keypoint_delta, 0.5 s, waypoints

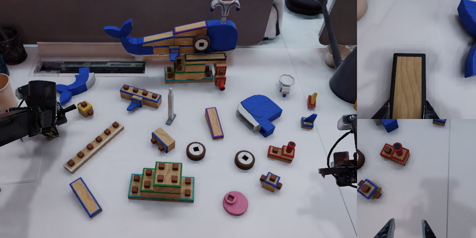R 341 542 332, -5 82 57, 100 0 9, 24. L -375 692 576, -36 70 61, 86 0 51, 31. Camera 707, 1 77 64, 100 -1 0

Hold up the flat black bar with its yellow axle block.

R500500500504500500496500500 L494465493523500500539500528
